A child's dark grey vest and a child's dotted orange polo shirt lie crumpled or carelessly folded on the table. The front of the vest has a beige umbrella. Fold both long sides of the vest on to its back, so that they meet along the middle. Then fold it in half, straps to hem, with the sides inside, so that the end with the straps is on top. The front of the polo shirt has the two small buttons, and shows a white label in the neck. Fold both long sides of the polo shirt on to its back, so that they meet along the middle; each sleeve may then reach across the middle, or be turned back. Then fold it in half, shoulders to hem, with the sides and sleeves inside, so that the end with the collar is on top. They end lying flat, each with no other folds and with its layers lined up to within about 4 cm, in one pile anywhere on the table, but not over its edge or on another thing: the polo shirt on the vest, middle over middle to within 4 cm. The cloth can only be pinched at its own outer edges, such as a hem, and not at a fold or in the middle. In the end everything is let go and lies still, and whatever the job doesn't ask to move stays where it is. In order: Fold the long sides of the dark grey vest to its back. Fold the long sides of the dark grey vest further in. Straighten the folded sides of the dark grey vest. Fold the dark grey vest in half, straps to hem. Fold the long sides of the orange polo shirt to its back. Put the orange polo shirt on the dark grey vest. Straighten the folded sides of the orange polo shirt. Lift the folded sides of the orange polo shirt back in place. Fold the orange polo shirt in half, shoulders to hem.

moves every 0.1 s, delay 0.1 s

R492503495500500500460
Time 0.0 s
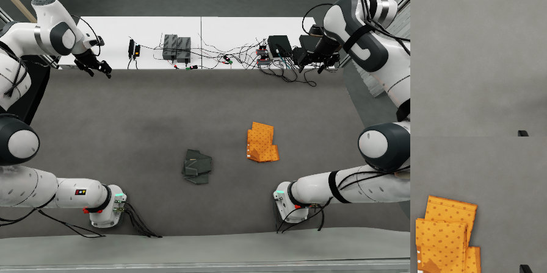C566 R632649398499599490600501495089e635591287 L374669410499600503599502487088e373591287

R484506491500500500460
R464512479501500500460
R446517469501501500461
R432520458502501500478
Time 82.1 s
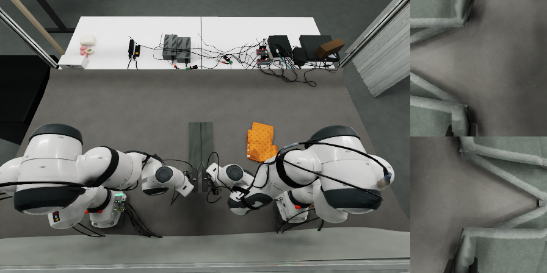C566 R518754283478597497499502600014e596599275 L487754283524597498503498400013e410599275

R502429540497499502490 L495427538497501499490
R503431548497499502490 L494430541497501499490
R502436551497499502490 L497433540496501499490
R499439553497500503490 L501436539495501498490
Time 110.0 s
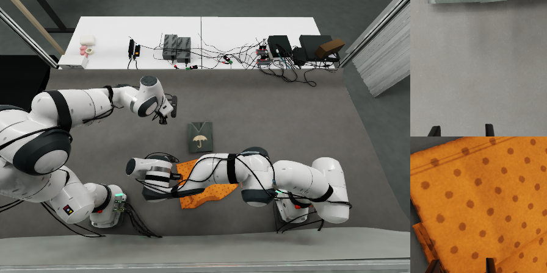C566 R471746290543590501590457489040e556653279 L448726376500600500501500400039e393596291

R508474507496483503494
R518469513495477503500
R531473522495470505500
R545478529495465505500
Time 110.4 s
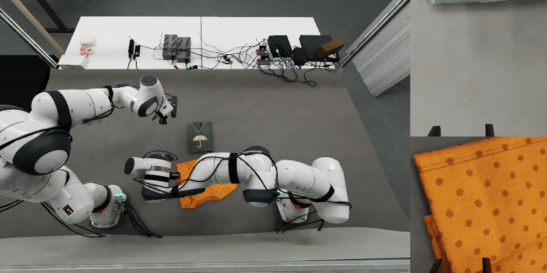C566 R470742291540592502592460502034e557649279 L448726376500600500501500400039e393596291

R558485532494458506500
R568490531493453506500
R572493528492448507500
R574494526492446508500
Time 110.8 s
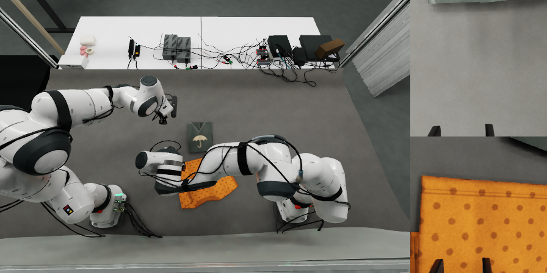C566 R476740301530595507587469538034e566630283 L448726376500600500501500400039e393596291

R573494523492446509500
R571494521493447509500
R567495518494450509500
R564495516495451508500
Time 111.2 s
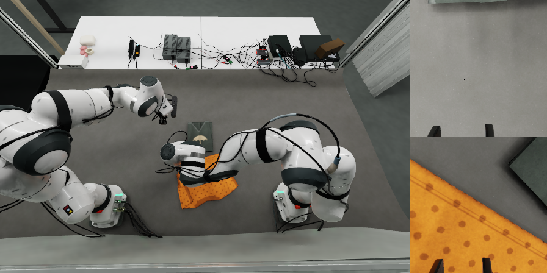C566 R491740311515599508557485581034e582612288 L448726376500600500501500400039e393596291

R560495515496454508500 L502502490500499500494
R558495514496456508500 L504504480500499499494
R556495513496459507500 L509508455500496499494
R555496510496462507500 L514512434500494498500
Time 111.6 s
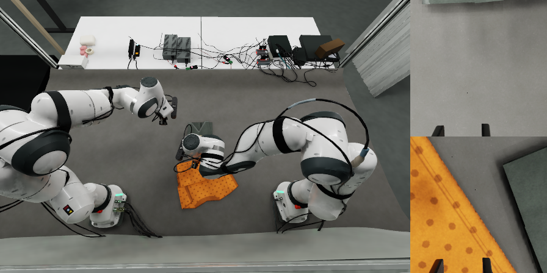C566 R503741319504600505520494598034e593605291 L449727372500600499501499400033e392595289

R554496508495465507500 L517514416501492498500
R554497508496467506500 L518515407501490498500
R553500508497473505500 L517515405502489498500
R552503507499478504500 L516515407502489498500
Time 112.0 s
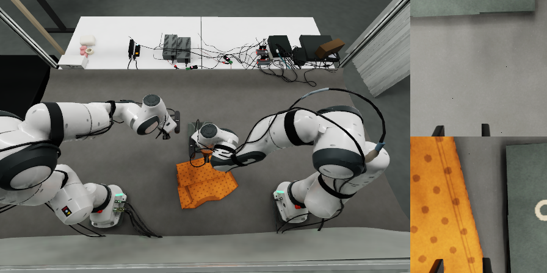C566 R512742325498600499494501600034e599602294 L454732350502600499507499400033e390592283

R542507501500485503500 L522518414502490498500
R532510495501489502500 L529521420502490498500
R523506489502492502500 L537524438502492498500
R517502486502494501500 L542525454501493499500
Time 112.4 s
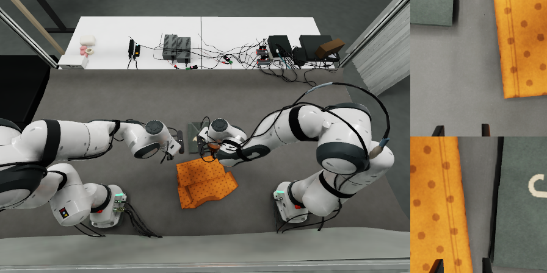C566 R520745330496600497483502599034e603601296 L461738323504600500516499401033e388591276

R514499487502494501500 L537523473501495499500
R514498488502494501500 L532523487500496500500
R513498488502494501500 L523519498
R513498488502494501500 L518514503
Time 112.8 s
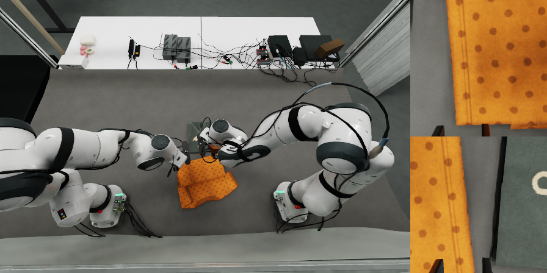C566 R521746329495600497483502598034e603601296 L469742312506600500520499402033e393592276

R515498488502495500500 L514509504
R517498491501497499500 L512507503
R517499494 L510505503
R513500497 L509505502
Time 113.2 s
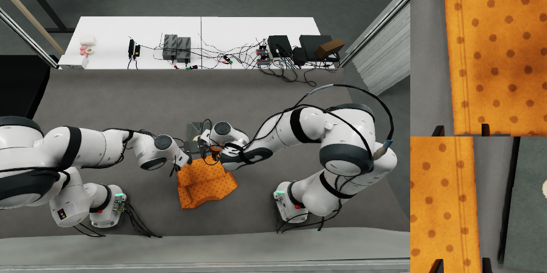C566 R522745327494600498479501598034e604599294 L470744313506600500521499402033e396593277

R507501499 L508506502
R501502500 L506506502
R498502501 L503504502
R496502501 L501502502
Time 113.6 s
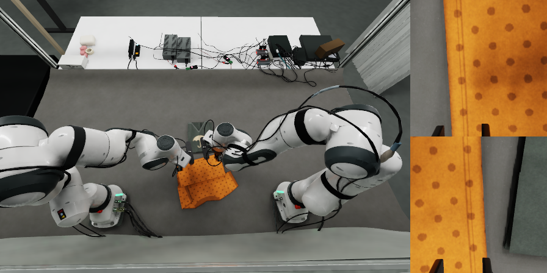C566 R525745326495600498478501598034e606598293 L473745313505600500522499403033e397594278

R496502501 L499500502
R496502501 L498498502
R496502501 L498497501
R496502501 L498497500
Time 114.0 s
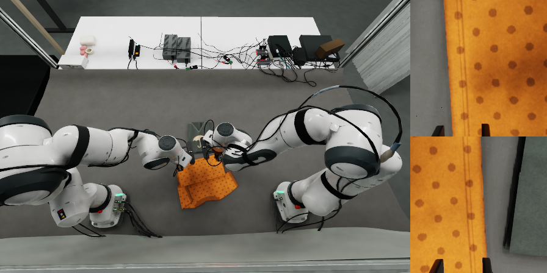C566 R525745326495600498478501598034e606598293 L473746313505600500522499402033e399594279

R496502501 L498497499
R496502501 L498497499
R497502501 L498497499
R498503500 L498497499
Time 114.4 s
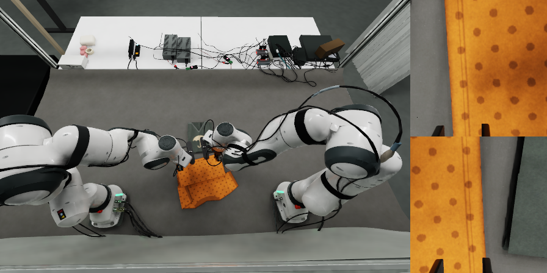C566 R525745326495600499478500598034e606598293 L473746313505600500522499402033e399594279

R498504500 L498497499
R499504499 L498497499
R499503500 L498498499
L498498499
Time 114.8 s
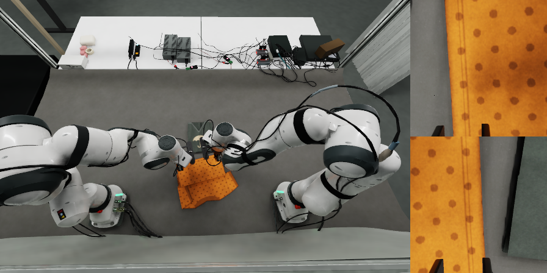C566 R524745326495600498478501598034e606599293 L473746313505600501522499402033e399594279

L497499499
L498500499
hold
R501499500
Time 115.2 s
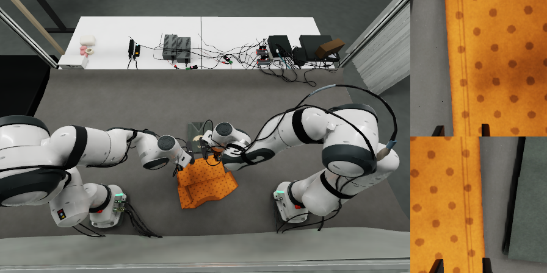C566 R524746326495600498478501598034e605599294 L473745313505600501522500402033e398594279

R502499500
R502499500
R502505503501500500493 L498507503500500500493
R501511505501499500493 L496513505500499500493
R501524508500498500493 L495526508500498500494
R500535509 L495537510
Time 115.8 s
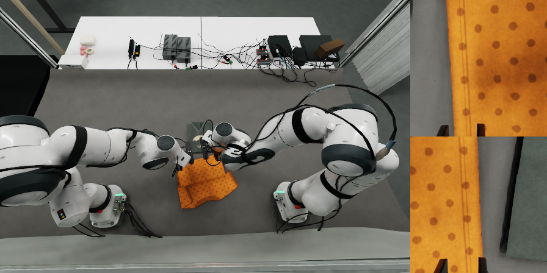C566 R524747327496600499478500597027e605600295 L472746314505600501523500403026e398594279

R498538507499498501500 L497542508500498501500
R496538504 L500544506
R494529501 L503537504
R493521500 L506529503
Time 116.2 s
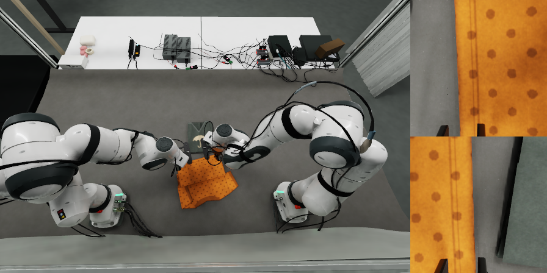C566 R526757329496600498476501597027e600604300 L469755315505600501524500403026e404597282

R494511500 L508520504
R495504500 L509513504
R496501500 L508510504
R497500500 L507509504
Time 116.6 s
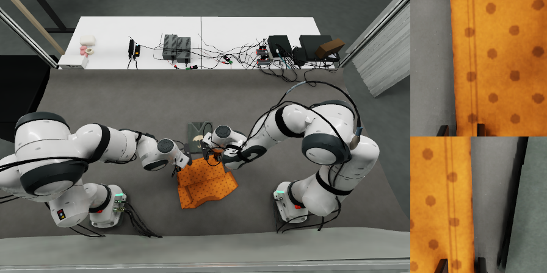C566 R525760329496600497476502597027e598606303 L469758315505600501524500403026e407599284

R498501500 L507509504
R498501500 L507509504
L506509503
L505508502
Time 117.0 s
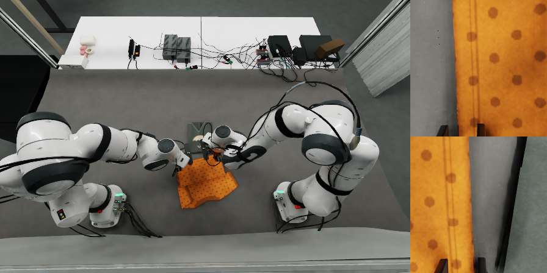C566 R524760330495600498476501597027e598606302 L470758316505600501524500403026e407599285

L503505501
L501502500
L500503499
L500503499
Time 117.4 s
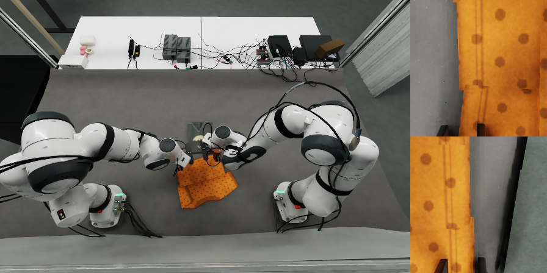C566 R524760329495600498476501597027e598606302 L471759316505600501525500403026e409600285

L500503499
L500503499
L500503499
L500503498
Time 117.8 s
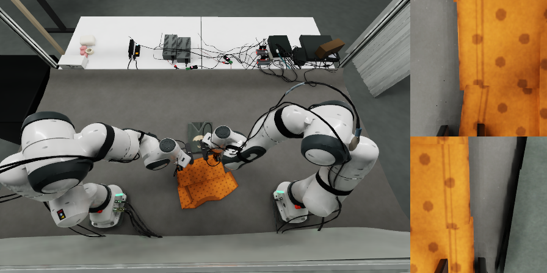C566 R524760330495600498476501597027e598606302 L471759316505600501525500403026e409600285

L500502498
L499502498
L499502498
L499502498
L499502499
L499502498
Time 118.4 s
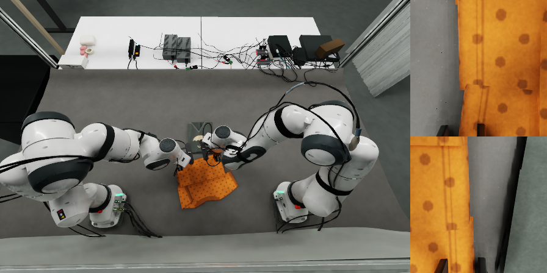C566 R524760330495600498476501597027e598606302 L471759316505600501525500403026e409600285

L499502499
L499502499
R500500499500499500473 L499502499500499500473
R500500499500499500473 L499502498500499500473
R500500499500499500473 L499502499500499500474
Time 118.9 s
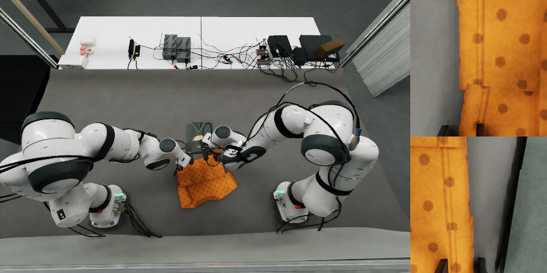C566 R524760330495600498476500597019e598606302 L471759316505600502525500403021e409600285

R502501498500499499488 L498503499499500500483
R502501499500499500488 L498503499500500500483
R502501499500499500488 L498503499500500500483
R502500499 L498503499
R502500499 L498503499
R501500499 L498503499
R501500499 L498503499
R501500499 L498503499
L498503499
L498503499
L498503499
L498503499
L498503499
L498503499
L498503499
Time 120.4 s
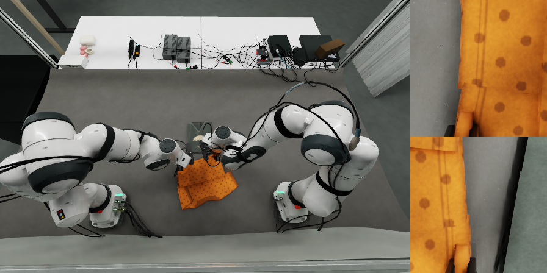C566 R524760330495600498474500597012e598606302 L471759316505600502525500403014e409600285

L498503499
L498503499
L498503500
L498503500
L498503500
R503494498500502499490 L499496501500501500490
R504488497500503499490 L499490502500502500490
R508471493500507499490 L502473505500506500490
R511454490500511499490 L504456508500510500490
R515433488500515500490 L507434512500514500487
R516415489501518500490 L506416514499516500487
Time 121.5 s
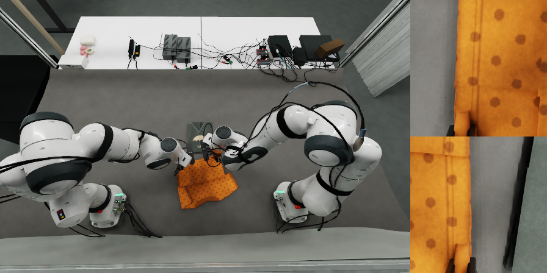C566 R525757327495600497478502598012e600604300 L473757317504600502520501402012e407599284

R517405493502518500490 L503405515499515499487
R517401497503516500490 L500401514499513498490
R513402502503512501490 L497402511499509498490
R509404507502508501490 L494406508498505498490
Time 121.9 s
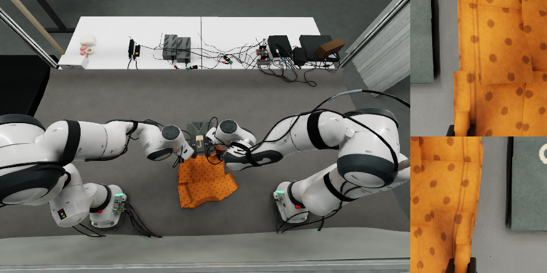C566 R529735325496600498491502600012e612594285 L476735324503600502506502400012e395593278

R504409514501506502490 L493410511497503498490
R499412521500503502490 L492414515497502498490
R494424538499502503490 L492427530497502498490
R490435552498501503490 L492439543496502498490
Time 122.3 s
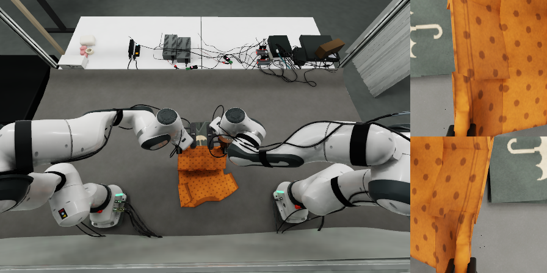C566 R533713330498600502496498600012e623590272 L476712330503600503504503400012e384590273

R488456564497501504490 L492460556496502498490
R487473572497501503490 L493477564496502498490
R484494575497501502490 L496497566495502498490
R482510577497500501490 L499512566495502499490
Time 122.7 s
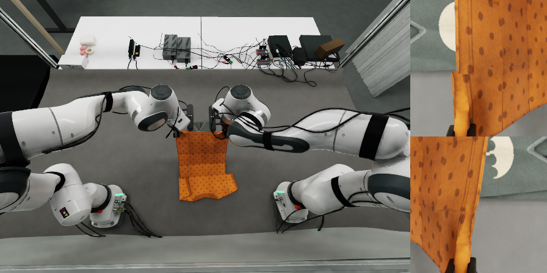C566 R534701347495600502497498600012e623590275 L474700348504600505505504400012e384590275

R482529571 L502530557495502499490
R481543565 L505543549495502498490
R482553558 L507552541496502497490
R482557552 L506556537496502496490
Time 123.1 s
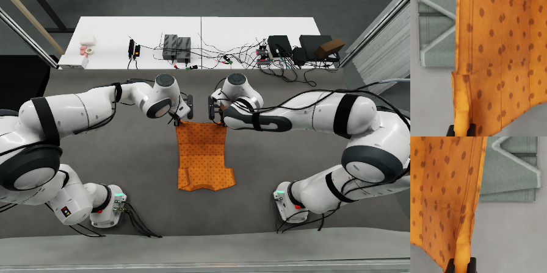C566 R533714366496600499497501600012e615595292 L472714368501600503504503400012e395595288

R483557550 L505555536496502496490
R484556551 L505554536497502496490
R485555550 L505552536497501496490
R486556550 L505552535497501495490
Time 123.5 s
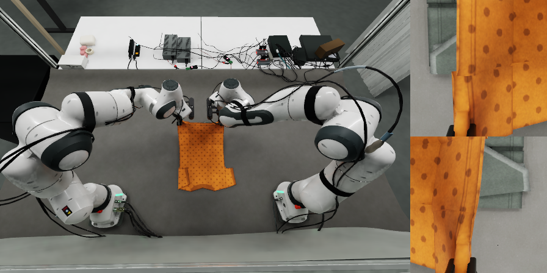C566 R532731375496600498497502600012e608603304 L472732377501600502504502400012e404603298

R486551544 L506546529497501495490
R487545539 L506539524498501495490
R487532531 L507525517498501495490
R487520526 L508513511498501495490
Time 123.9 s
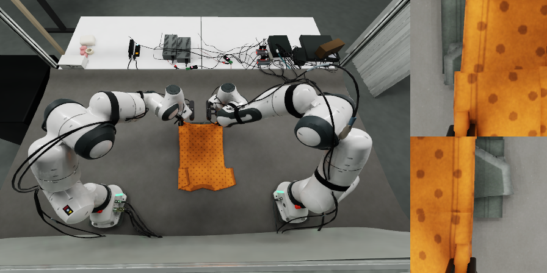C566 R532749383495600497497502600012e603612316 L471751385501600502504502400012e412613308

R488506522 L508499506498501495490
R490497519 L507490504498501495490
R491492517 L505486501498501495490
R492491516 L504485500497501495490
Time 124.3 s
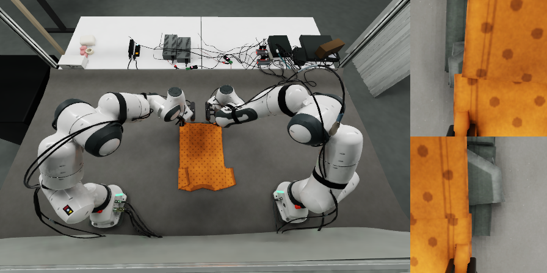C566 R531754385495600497497503600012e601617319 L472756387501600502504502400012e414617311

R493492515 L504486500497501495490
R493492514 L504486499497501495490
R494494512 L503487498498501496490
R496497508 L501488497498501497490
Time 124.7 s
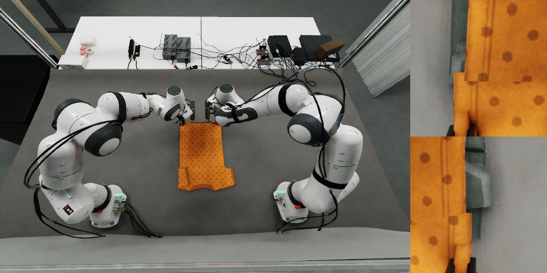C566 R530753388494600499497501600012e601617319 L473755388503600502503501400012e414617311

R498500503 L500490495
R499502500 L499493494
R499502498 L499497495
R499501498 L499500495
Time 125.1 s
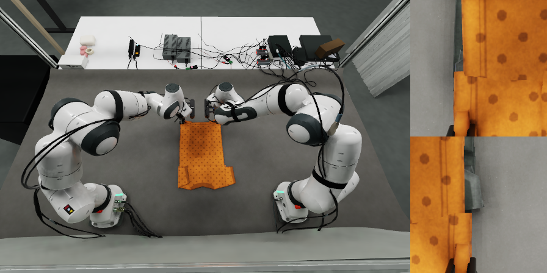C566 R529752390495600500497500600012e600617320 L473752388506600500503500400012e412616311

L498502496
L498502498
R501498500 L498501500
R501499500
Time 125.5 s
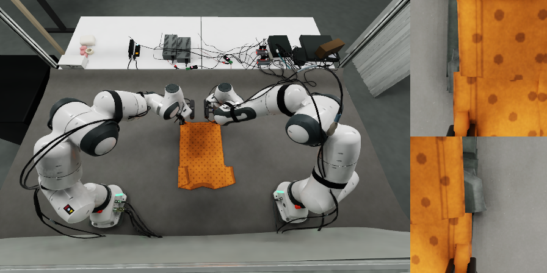C566 R528753389495600500496500600012e600618320 L473752387505600499502499400012e412615310

hold
hold
hold
hold
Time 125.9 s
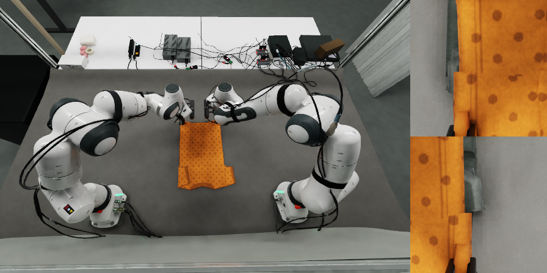C566 R529752389495600500497500600012e600618320 L473752387505600499502499400011e412615310

hold
hold
hold
hold
hold
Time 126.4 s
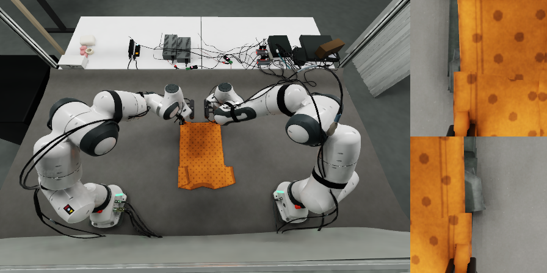C566 R529753389495600499497500600012e600618320 L473752387506600500503500400011e412615310

hold
hold
hold
hold
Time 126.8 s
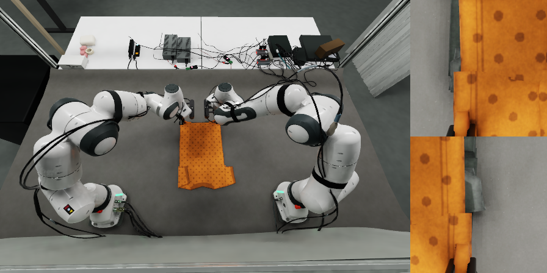C566 R529752389495600500497500600012e600618320 L473752387506600500503500400011e412615310

R501494502 L500497503
R500490505 L500492505
R500494512 L501496512
R501499517 L501500518
R502504516 L502505517
R501510514 L502510516
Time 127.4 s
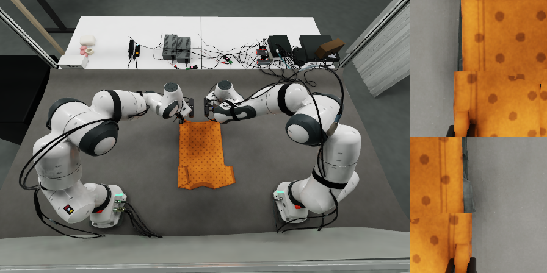C566 R529750392495600500497500600012e600618320 L472750390506600501503501400011e412615310

R500512510499500500522 L503511512498500501522
R498512507499499500522 L504511509498500501522
R498510506499499500522 L504509507498500501522
R498507505499499501513 L504507506498500501512
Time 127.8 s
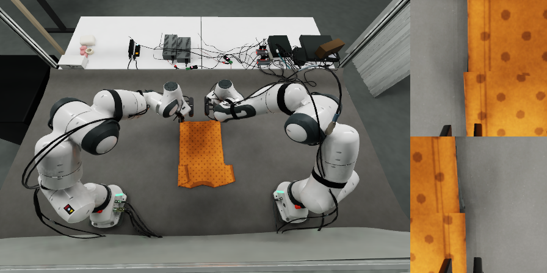C566 R529752394495600500498500600027e600619321 L472751392506600501503501400027e412616311

R499506504 L504506505
R499505504 L504506505
R499505503 L504506505
R498504502 L503505505
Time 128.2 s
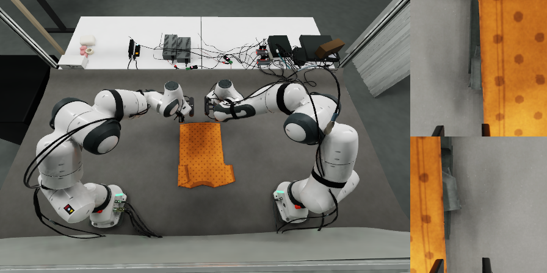C566 R529752395495600500498500600034e600620322 L472752392505600500503500400033e413617312

R498503500 L502504503
R497501499
R498499498
R503494498 L494490498
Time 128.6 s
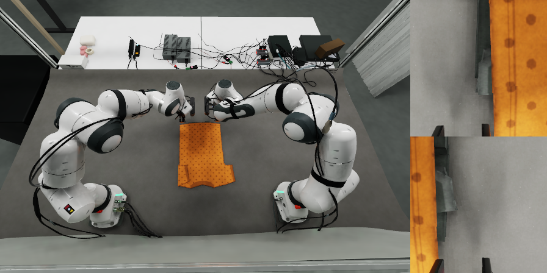C566 R529754395495600499497501600034e599621323 L473754394505600500503500400033e413619313

R508489499 L487483497
R517479492500505500500 L482473477500507500500
R525470484500510499500 L478463457500514500500
R527468466499522499500 L485467431501525501500
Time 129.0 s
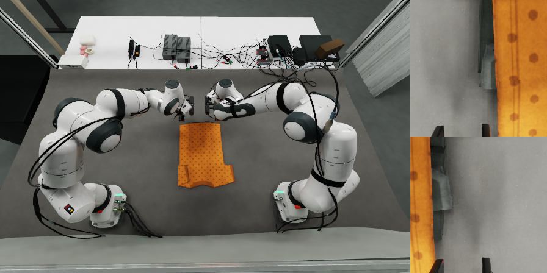C566 R530753396494600499498501600034e600620322 L472752394505600500500500400033e412617312

R527470448499533499500 L492474411501533501500
R524477438499541498500 L499483406502538501500
R520484435500545498500 L501490410504540502500
R516489439501546498500 L500494420505540502500
